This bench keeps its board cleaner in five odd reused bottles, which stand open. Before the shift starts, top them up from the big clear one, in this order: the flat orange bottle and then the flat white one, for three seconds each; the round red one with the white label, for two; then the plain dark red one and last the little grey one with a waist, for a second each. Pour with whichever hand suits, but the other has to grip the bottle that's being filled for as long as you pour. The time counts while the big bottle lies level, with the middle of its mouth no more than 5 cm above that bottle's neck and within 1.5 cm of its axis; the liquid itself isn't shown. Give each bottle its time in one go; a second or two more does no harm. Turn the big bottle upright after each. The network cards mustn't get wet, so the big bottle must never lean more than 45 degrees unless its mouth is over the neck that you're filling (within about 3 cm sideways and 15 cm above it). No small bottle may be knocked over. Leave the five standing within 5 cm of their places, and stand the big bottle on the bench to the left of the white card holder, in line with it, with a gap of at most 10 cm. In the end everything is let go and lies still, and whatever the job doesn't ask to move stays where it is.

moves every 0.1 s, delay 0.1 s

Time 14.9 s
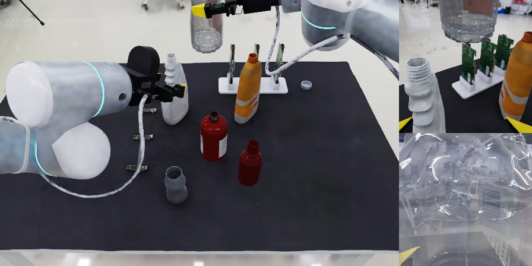C548 R498590431404521519519499598073e622580312 L480629404549551570582499443074e385551293

L477506515500497501500
R501498501 L490501508
R501498501 L497498504
R501498501 L500497502
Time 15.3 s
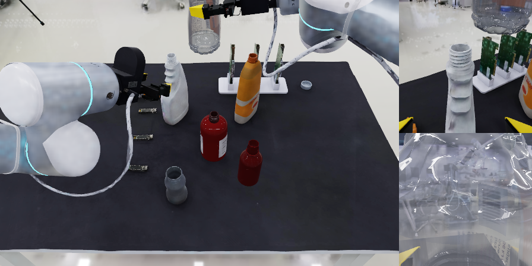C548 R497590431404520519519500598073e622581312 L473632408546552572584500446074e382553293

L500497502
L500497501
L500498501
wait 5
L502502504
L505505508
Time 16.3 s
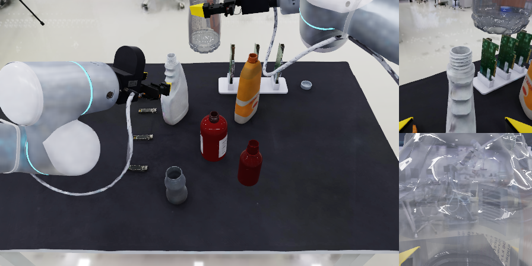C548 R498590431404520519519500598073e622581312 L473631409546552572584500446074e383554294

L512513517
L518519525
L523524530
L524526532
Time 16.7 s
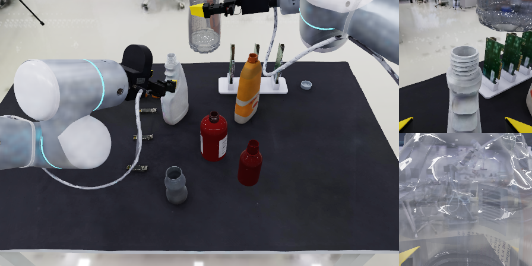C548 R498590431404520519519500598073e622581312 L477635416545552573585501447074e386558299

L519521523
L513515515
L507508508
L504505504
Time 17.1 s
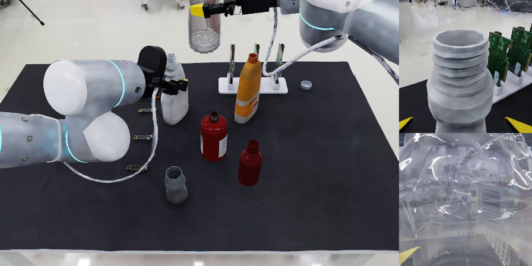C548 R498590431404520519519500598073e622581312 L483642425546552572584500446074e392567305

L502503501500500500460
L501502500500500500460
L501501500500500500460
L500501500500500500460
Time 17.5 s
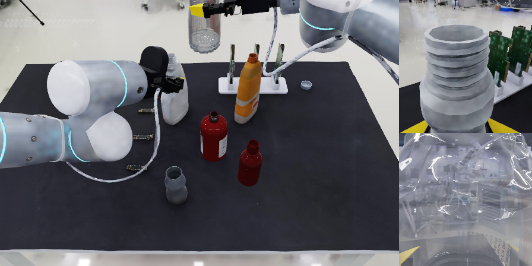C548 R498590431404520519519500598073e622581312 L483642425546552572584500446037e393568306

L500501500500500500468
L500501500500500500468
L500501500500500500468
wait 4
L500497500
L500493500
R498502499501500497490 L500482500
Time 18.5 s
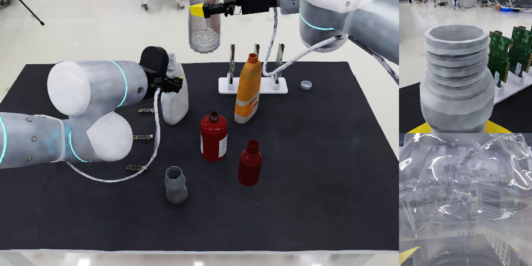C548 R498590431404520519519500598073e622581312 L483642425546552572584501446033e393567305

R496504499502500494490 L501472500
R493507497505499487490 L501465500
R491509495507499481490 L501464500
R493510496510500475490 L500472500
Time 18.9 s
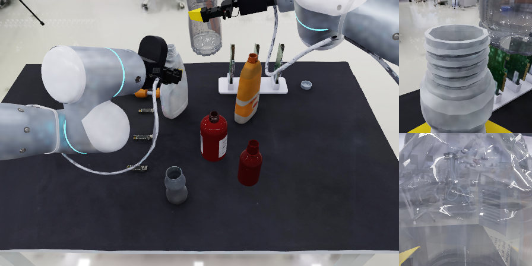C548 R496593431407531520519494598073e619577312 L484634425546552572584500446033e393562303

R495513497512499470490 L500479500
R503514499512499468490 L500490499
R509513502512500469490 L500495500
R516512505512500469490 L501498500
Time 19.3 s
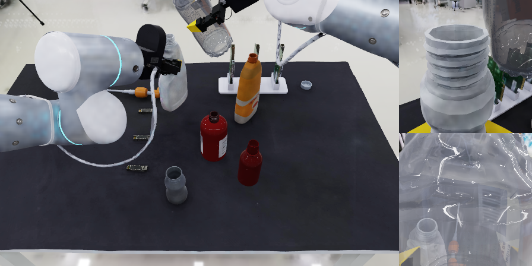C548 R496600431426562526511474596073e611564309 L483628425546552572584501446033e393558301

R519512506512500468490 L501498500
R518506506512500469490 L500497500
R516502505511500469490 L500497500
R514496505511500469490 L501498500
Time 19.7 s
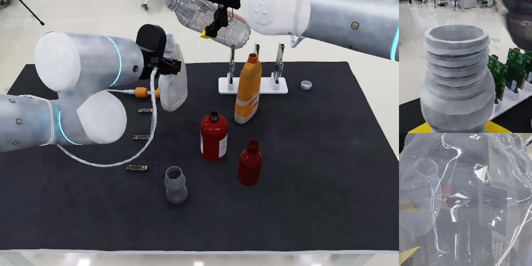C548 R504605433458583537496458591073e602554305 L483628425546552572584501446033e393558301

R511492504512500469490 L501498499
R504491502510500474490 L500499499
R501492500508500477490
R500493501506500484490
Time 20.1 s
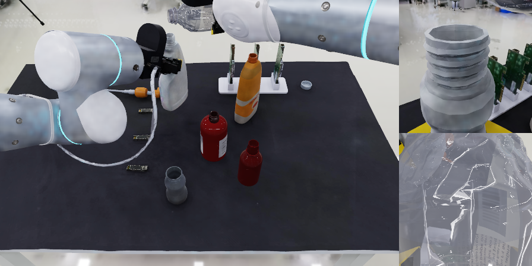C548 R509603435493587549477451584073e591546301 L484628425546552572584501446033e393558301

R499494501504500490490
R501496501502500495490
R501498501
R502498501
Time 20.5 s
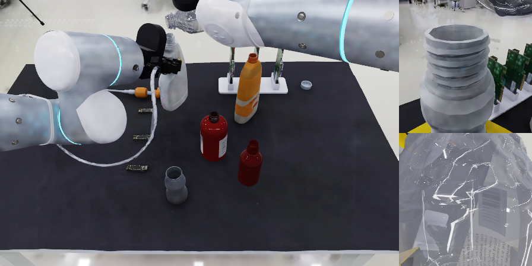C548 R508601434503585552471451582073e584545300 L484628425546552572584501446033e393558301

R502499502
R502499501
R502499501
hold
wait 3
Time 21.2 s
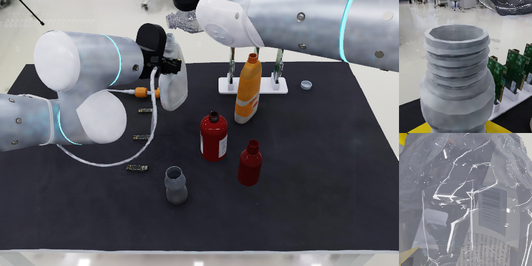C548 R509601435504585552471451582073e584544300 L484628425546552572584501446033e393558301

hold
hold
hold
hold
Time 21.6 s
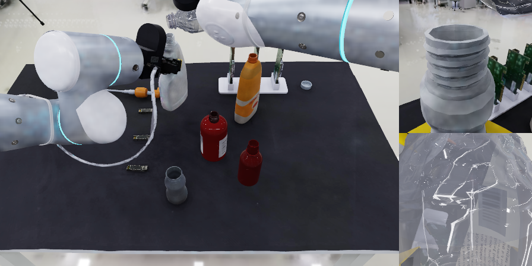C548 R509601435504585552471451582073e584544300 L484628425546552572584501446033e393558301

hold
hold
hold
hold
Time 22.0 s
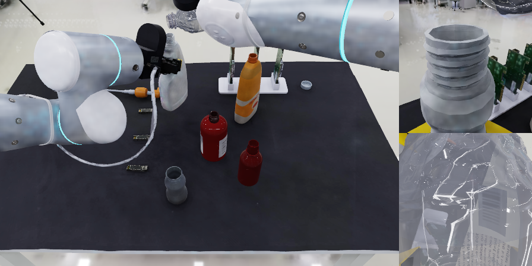C548 R509601435504585553471451582073e584544300 L484628425546552572584501446033e393558301

hold
hold
hold
hold
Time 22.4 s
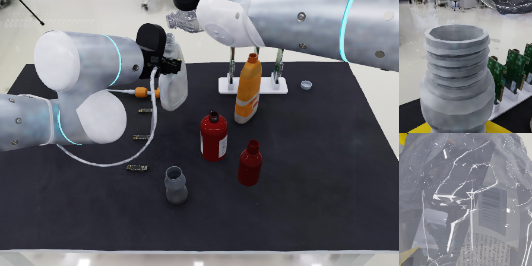C548 R509601435504585553471451582073e584544300 L484628425546552572584501446033e393558301

hold
hold
hold
hold
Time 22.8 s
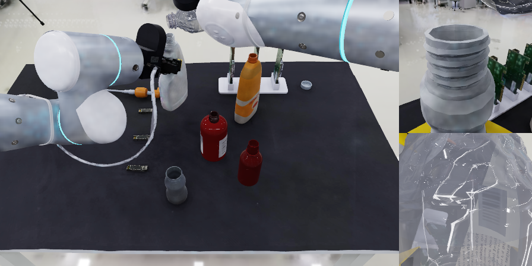C548 R509601435504585553471451582073e584544300 L484628425546552572584501446033e393558301

hold
hold
hold
hold
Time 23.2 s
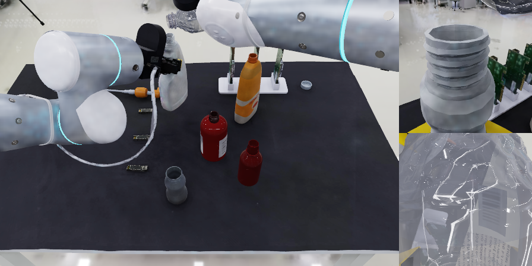C548 R509601435504585553471451582073e584544300 L484628425546552572584501446033e393558301

hold
hold
hold
hold
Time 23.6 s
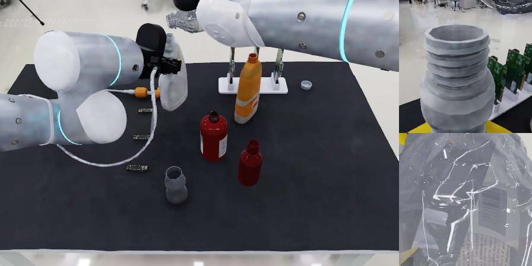C548 R509601435504585553471451582073e584544300 L484628425546552572584501446033e393558301

hold
hold
hold
R499501500500500503490
R499502500499500506490
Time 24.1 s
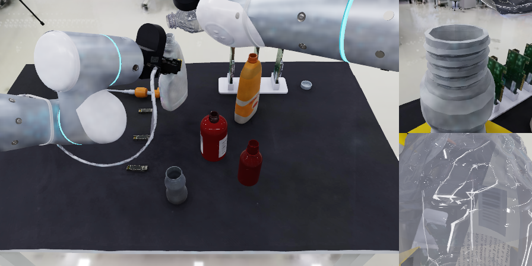C548 R508601435503585553471450582073e585545300 L484628425546552572584501446033e393558301

R500506499495500511490
R499508499493500516490
R496506500492501523490
R495505499491501527490
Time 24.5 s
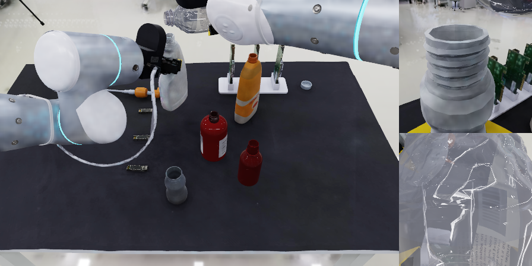C548 R506603434487587547480451585073e590546301 L484628425546552572584501446033e393558301

R495502498490500528490
R493500497489500529490
R489495497489501529490
R488491497490501528490
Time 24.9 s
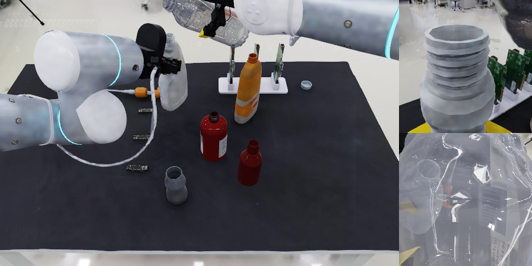C548 R501603432449579534501461592073e603553305 L484628425546552572584501446033e393558301

R490489490491500524490 L500504500
R492491483492499521490 L500509500
R497492472493498518490 L501520500
R502492464492498516490 L502529500
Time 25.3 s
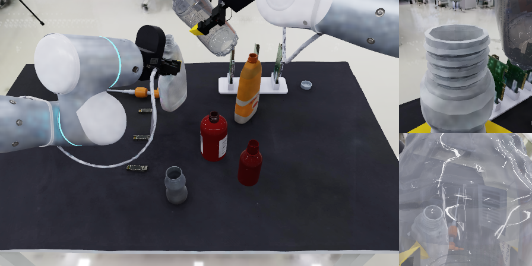C548 R497600427429565527510472595073e612558306 L483629425546551573584501446033e393559301

R507494463493497514490 L502531500
R509494465494497512490 L501530500
R511497469494498510490 L501521500
R512498472495498509490 L501515500
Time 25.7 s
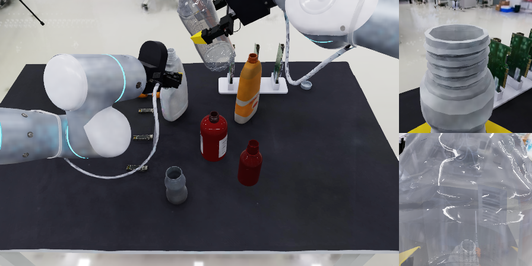C548 R499598412416551518511484598073e626560302 L483641425546552572584501446033e393566305

R514500475495498508490 L501507501
R516502477495498507490 L501504501
R519504479495498506490 L501501501500500500539
R520506480495498506490 L501501501500500500539
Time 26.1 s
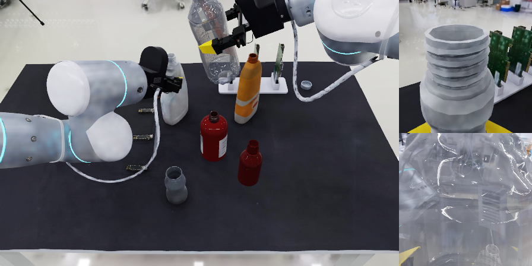C548 R504599403411544512509492599073e637563299 L483642425546552572584500446039e393568306

R521508483496499506490 L501501501500501500532
R522510484496499505490 L501501500500501500512
R523512485496498504490 L499499499
R524513487496498504490 L498498497
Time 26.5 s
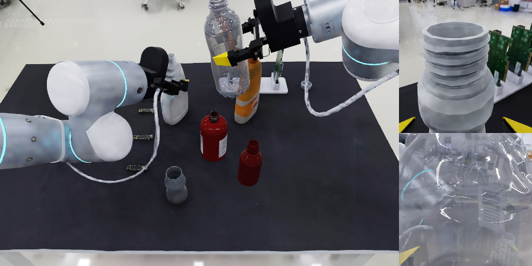C548 R511603396408539507507498600073e646566295 L483643425546552572584500446070e392568305

R523514490497499504490 L495494492
R522516491497499505490 L492491487
R520519490498498506490 L485482477
R519521492499498506490 L480475468
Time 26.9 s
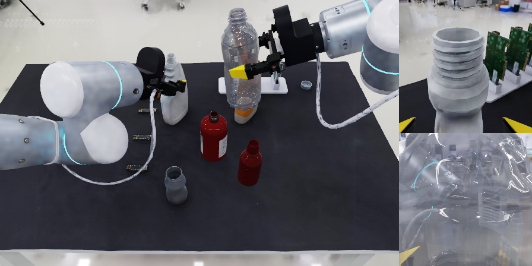C548 R518607393406534504505500600073e652571292 L481641421546552572584500446070e390565303

R515523493499499507490 L478474467
R511525493499499508490 L479476469
R507523493499498508490 L491484466499503501514
R504520495499498507490 L501491462498506502514
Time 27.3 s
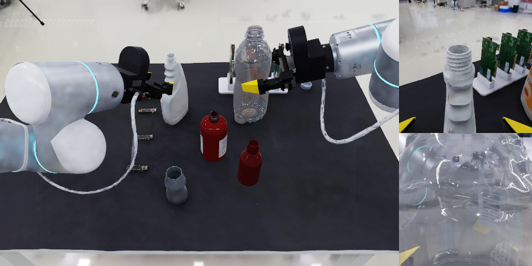C548 R524616390403525503503499600073e658578290 L474633409547552572584500445074e382555295

R502513498499499505490 L514498453497510503508
R501508499499500504490 L522500446496512504500
R500502499 L531508446496513503500
L538512449497514502500
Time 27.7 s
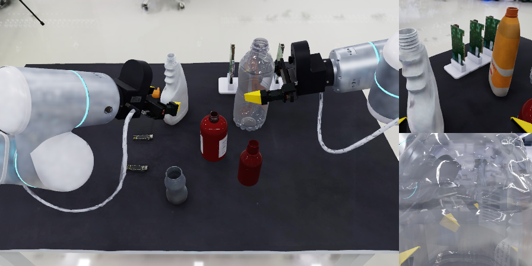C548 R526621389402520502502500600073e660585290 L481633389554558561574502433084e378550289

R498498499 L537516456497512501500
R498498499 L532516463497510501500
L523513476497507501500
L517509486498504501500
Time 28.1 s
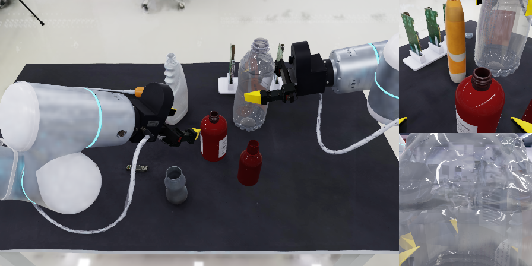C548 R525620389402519502502500600073e660585290 L493639375560561551564500424084e378550289

L509504494
L505502496
L502500498
hold
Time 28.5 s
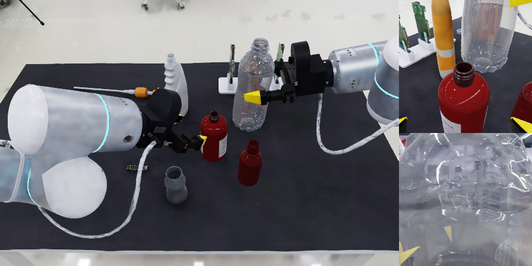C548 R525620389402519502502500600073e660586290 L495640373561562550564500423084e379551290

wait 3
L504503501
L506505503
L511511508
L515515512
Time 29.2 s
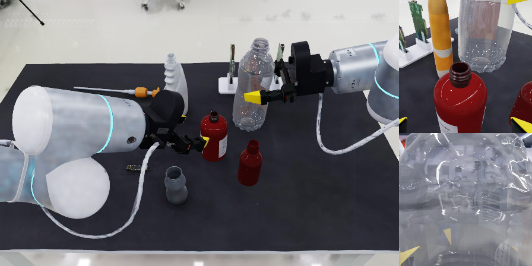C548 R525620389402519502502500600073e660586290 L497642374561562550563500422084e382552293

L519520514
L521521515
L520520515
L518518514
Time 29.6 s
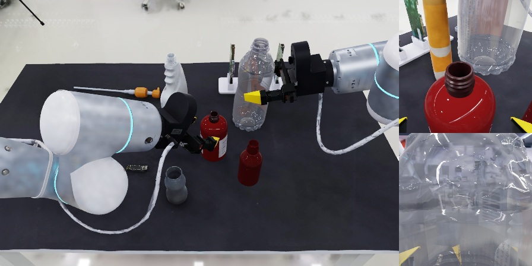C548 R525620389402519502502500600072e660586290 L504648379561562550563500422084e388557298

L514515511
L511513510
L508509508
L506506506
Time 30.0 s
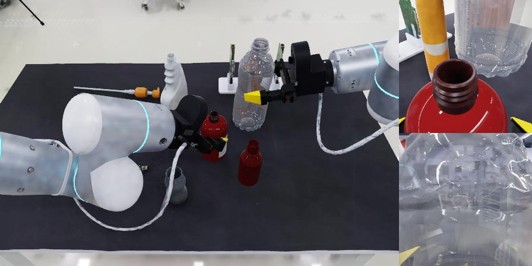C548 R525620389402519502502500600072e660585290 L509653383561562550563500422084e393562303

R498502499501500497490 L504504504
R496504499501500494490 L502503503
R492507496503500486490 L500501503500500500460
R490510495505499480490 L499500503500500500460
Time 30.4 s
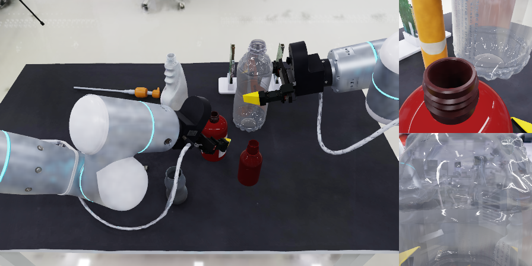C548 R525622390403525503503499600072e659582291 L510655384561562549563500422077e395563304

R491511492508498473490 L499500502500500500460
R494513494509499469490 L499500502500500500460
R501514495510498467490 L499500502500500500460
R507515497510498467490 L499500502500500500460
